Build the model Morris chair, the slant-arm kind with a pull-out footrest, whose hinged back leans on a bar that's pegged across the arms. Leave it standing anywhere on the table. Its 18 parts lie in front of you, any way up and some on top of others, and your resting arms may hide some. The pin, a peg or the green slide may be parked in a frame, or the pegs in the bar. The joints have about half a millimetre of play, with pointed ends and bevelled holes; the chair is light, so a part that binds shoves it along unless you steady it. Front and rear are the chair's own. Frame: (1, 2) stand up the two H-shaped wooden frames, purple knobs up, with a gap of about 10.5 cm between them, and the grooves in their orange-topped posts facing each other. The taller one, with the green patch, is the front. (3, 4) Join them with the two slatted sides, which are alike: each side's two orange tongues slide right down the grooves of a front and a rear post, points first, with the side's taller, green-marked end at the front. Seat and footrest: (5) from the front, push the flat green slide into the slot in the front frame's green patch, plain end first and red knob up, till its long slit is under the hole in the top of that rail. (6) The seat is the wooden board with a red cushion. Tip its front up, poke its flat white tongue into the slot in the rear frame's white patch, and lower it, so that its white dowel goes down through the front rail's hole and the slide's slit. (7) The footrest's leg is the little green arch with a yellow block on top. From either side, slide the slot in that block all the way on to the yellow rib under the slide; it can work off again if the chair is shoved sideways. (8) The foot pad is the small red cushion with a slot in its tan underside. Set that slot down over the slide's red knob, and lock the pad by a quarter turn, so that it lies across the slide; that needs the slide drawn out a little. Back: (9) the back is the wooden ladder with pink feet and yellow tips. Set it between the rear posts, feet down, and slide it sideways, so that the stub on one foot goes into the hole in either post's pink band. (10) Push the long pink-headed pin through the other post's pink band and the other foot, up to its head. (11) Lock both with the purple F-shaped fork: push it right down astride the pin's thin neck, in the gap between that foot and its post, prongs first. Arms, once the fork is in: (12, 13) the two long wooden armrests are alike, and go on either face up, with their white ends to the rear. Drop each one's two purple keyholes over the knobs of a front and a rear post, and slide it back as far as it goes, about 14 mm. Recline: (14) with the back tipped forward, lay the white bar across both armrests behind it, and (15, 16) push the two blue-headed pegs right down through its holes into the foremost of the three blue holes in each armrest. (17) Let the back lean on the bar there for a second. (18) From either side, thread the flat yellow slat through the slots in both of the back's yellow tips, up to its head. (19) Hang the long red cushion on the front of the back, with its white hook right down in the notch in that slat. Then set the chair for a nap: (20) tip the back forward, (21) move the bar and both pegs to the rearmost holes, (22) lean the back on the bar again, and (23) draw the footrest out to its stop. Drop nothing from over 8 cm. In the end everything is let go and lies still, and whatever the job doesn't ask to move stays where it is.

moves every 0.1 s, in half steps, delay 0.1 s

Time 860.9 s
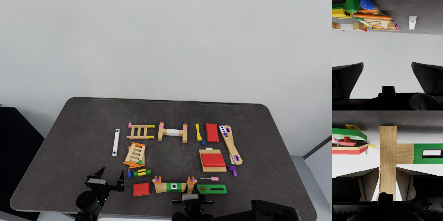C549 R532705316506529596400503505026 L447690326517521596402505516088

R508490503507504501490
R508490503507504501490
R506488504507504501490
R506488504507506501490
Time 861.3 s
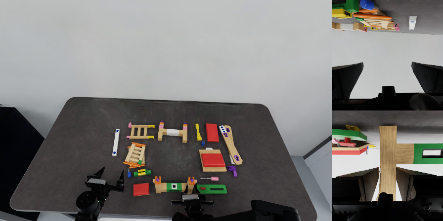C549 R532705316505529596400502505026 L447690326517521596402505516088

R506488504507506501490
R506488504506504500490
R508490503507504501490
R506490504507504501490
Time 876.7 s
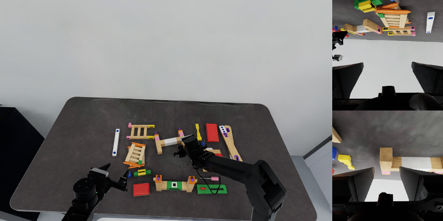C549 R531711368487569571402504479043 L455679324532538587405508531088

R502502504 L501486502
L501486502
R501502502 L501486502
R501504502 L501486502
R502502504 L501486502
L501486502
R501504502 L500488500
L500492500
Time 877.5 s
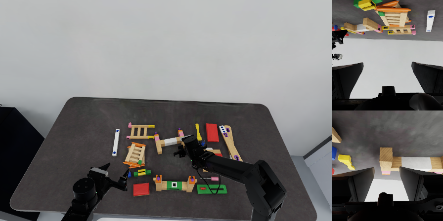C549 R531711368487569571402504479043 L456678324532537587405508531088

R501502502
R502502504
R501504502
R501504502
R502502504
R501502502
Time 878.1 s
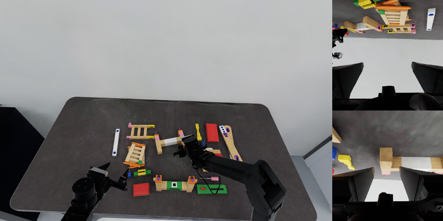C549 R531711368487569571402504479043 L456678324532537587405508531088

R501504502
R501504502
R501502502
R502502504
R501504502
R501504502
R501502502
R495516513498500501500
R491528525498498501500
R492534529
R492530529
R492522527
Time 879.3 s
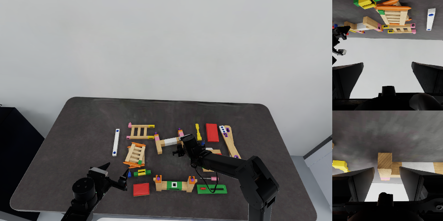C549 R530716372487571570402503479043 L456678324532537587405508531088

R495520524
R498510516
R499504509
R499500507500500500460
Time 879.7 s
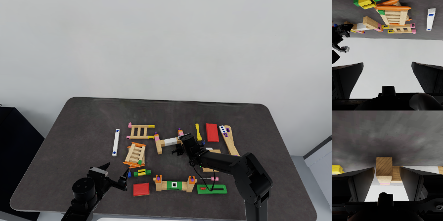C549 R529719375487570570402503479043 L456678324532537587405508531088

R500502504500500500460
R499504503500500500471
R498504501500500500477
R498504501500500500476
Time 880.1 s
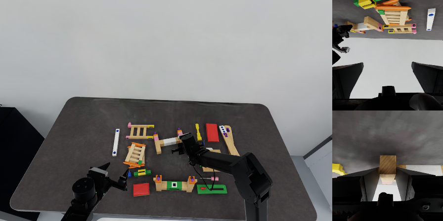C549 R529719375487570570402503479024 L456678324532537587405508531088

R499504503500500500476
R499476498503498501490
R500446496506496500490
R496428484515484500490
R488422481527474502490
R483424479531466502490
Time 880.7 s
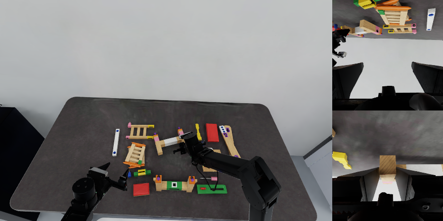C549 R530712372484568571404505474024 L456678324532537587405508531088

R479420480532464504490
R477414481535464505490
R476414479535464505490
R478416479535464505490
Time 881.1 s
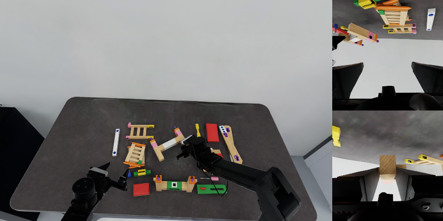C549 R527700365467557576412511454024 L456678324532537587405508531088

R480414478533464506490
R479414476533464506490
R479414474535462505490
R480416472534462503490
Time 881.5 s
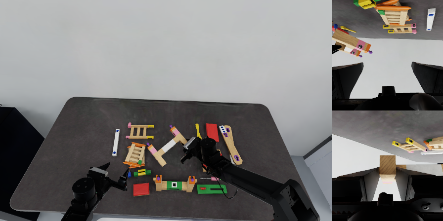C549 R525687359450543575424519438024 L456678324532537587405508531088

R482416471534462503490
R482414471534462503490
R481416469532462504490
R482418466532464504490
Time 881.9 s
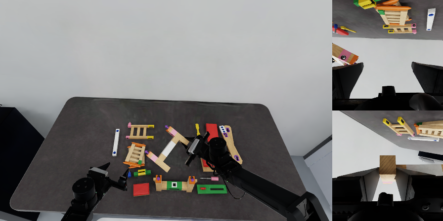C549 R522675353433531567440530426024 L456678324532537587405508531088

R482418466532464504490
R484418466532462504490
R486418465532462504490
R485420463531462502490
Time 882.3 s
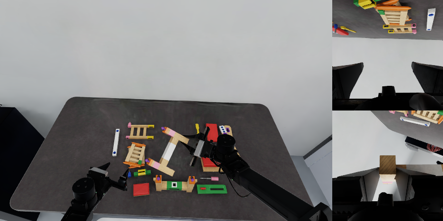C549 R520662347419519555457543421024 L456678324532537587405508531088

R484422461531462502490
R491448473520476502490 L520478502490510497500
R497474486510488503490 L538456504481520497500
R499490498 L538462502483518496500
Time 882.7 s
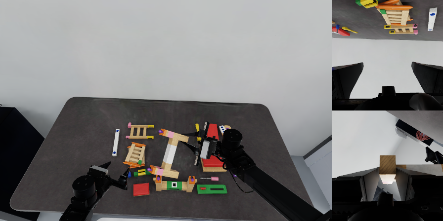C549 R518652341410511541471554421024 L457674325535540585406509534088

R500490500 L540474499479520496500
R498488501 L549472499472524494500
R497488499 L558464500471530492500
R499488498 L560468499469530493500
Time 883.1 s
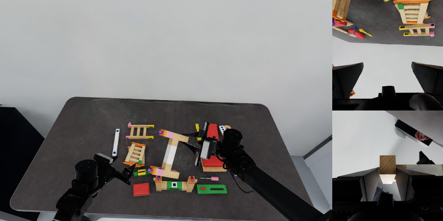C549 R518652341409512541471554421024 L466666326547550573412517545088

R499486498 L561472497467530494500
R499488498 L559474495467530494500
R499488498 L559476495469530493500
R499488498 L558476494469530493500
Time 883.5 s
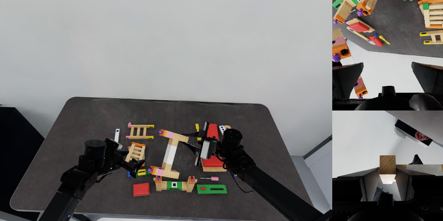C549 R518652341409512541471554421024 L477660328561560552423531555088

R499488498 L558476494470532495474
R499486498 L558478494470532495474
R500488500 L558480494469532493471
R500490500 L555478493469530493484
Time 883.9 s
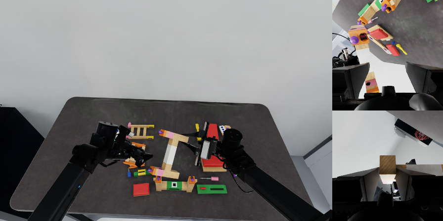C549 R518652341409511540472554421024 L488654329570565528435544562060

R500492500 L535488490479520496492
R498492501 L530490490481518497500
R498492501 L532486493481520497500
R500492500 L534486495481520495500
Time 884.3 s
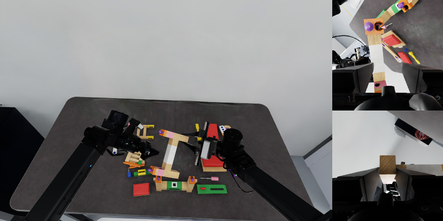C549 R518651341409511540472554421024 L495651330574566510444554563049

R500494500 L520494492486514497500
R500494500 L519494492488512496500
R500494500 L519494494488512496500
R498494501 L519496494488512496500
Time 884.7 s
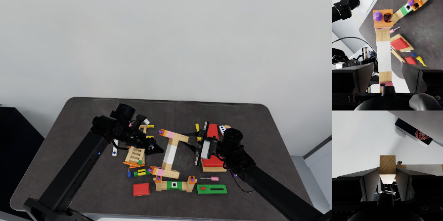C549 R518651341409511540471554421024 L499649330575566498449560562049

R498494501 L517496493488510498500
L517496493490510497500
L517496495490510497500
L517496495490510496500
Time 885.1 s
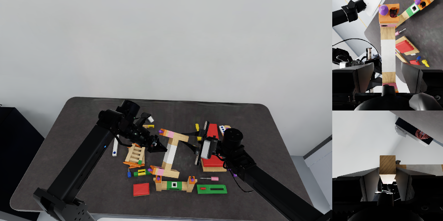C549 R518651341409510540471555421024 L502648330575565491453563562049

L510498494492508497500
L504500494495504498500
L502502495
L503502497
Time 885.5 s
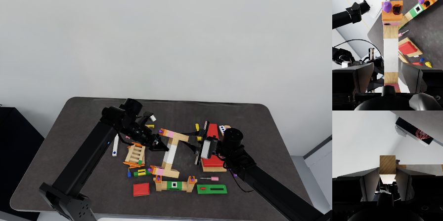C549 R518650341409510540471555421024 L504647330576564487455565561049

L503502497
L503502497
L503502497
L503502497
L503502497
L503502497
L501504497
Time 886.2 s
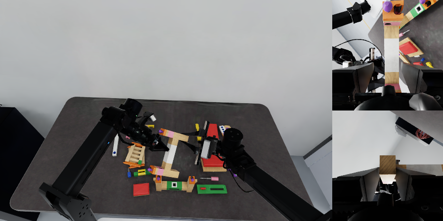C549 R518650341409510540471554421024 L504647330576564487456566561049

hold
hold
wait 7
L509516501499500503500
L516534502500498504500
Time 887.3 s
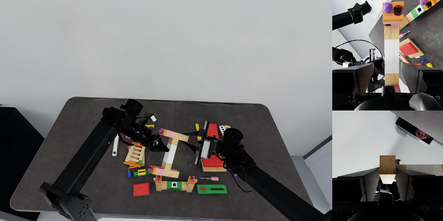C549 R518650341409510540471554421024 L504648329576564486456566561049

L522536502
L522528502
L522516502
L520514502
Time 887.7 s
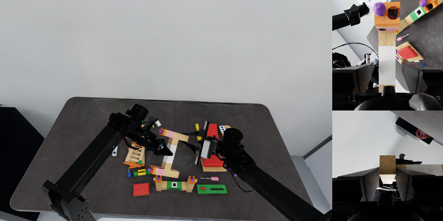C549 R518650341409510540471554421024 L508654329575564485455566560049

L512508504
L504502505
L500498504504498500460
L499498503503498501460
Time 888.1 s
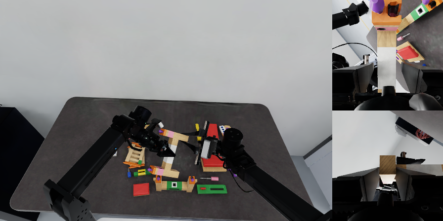C549 R518650341409510540471554421024 L510656328575564485455566560042

L499498503503498501466
L500500504503498501471
L500500504503498501471
L499500503503498501471
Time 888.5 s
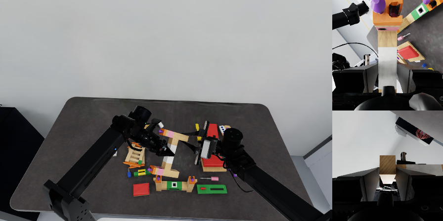C549 R518650341409510540471554421024 L510656328575564485456566560030

R502502499500500500518 L499500503
R502500499500500500518 L500500504
R502502499500500500515 L500498504
R503506501 L501494502
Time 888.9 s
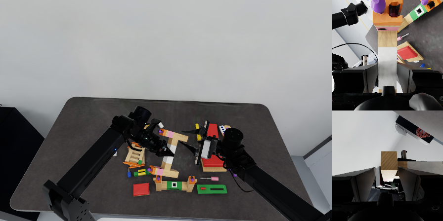C549 R518649341409509540471555421039 L510657329575565486454566560030

R503508501 L501494502
R503510501 L501494502
R503510501 L501494502
R521510494 L501494502
R540510486498504496500 L501494502
R548508480498502494500 L501494502
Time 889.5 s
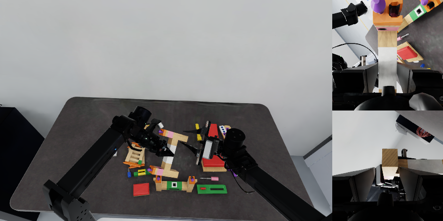C549 R520649340409508540471555422041 L510657329575565486454566560030

R547510478496500495500 L501494502
R549526497486510493500 L493494509494486500490
R551540514478520488500 L485492515484474504490
R553548524470528484500 L483500518479466506490
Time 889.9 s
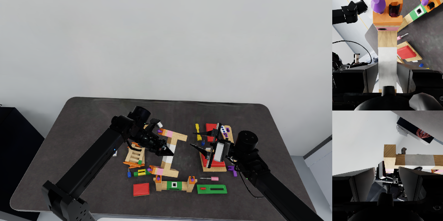C549 R529649338410511543469553421041 L509656329575565488451567556030

R556548525470530484500 L490508517478464509490
R557548524470530484500 L494514518478462509490
R557550524470528484500 L496514521478460509490
R557548522470528484500 L499516520478462509490
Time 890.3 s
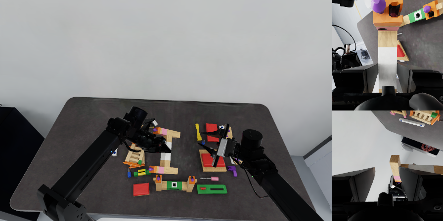C549 R539655343420526554459542419041 L506658333573568495437570534030

R558550521469528482500 L501518519478462509490
R558550521469528482500 L503520518478462509490
R560552521469528482500 L502520521480460510490
R560552519469526482500 L504522520480460510490
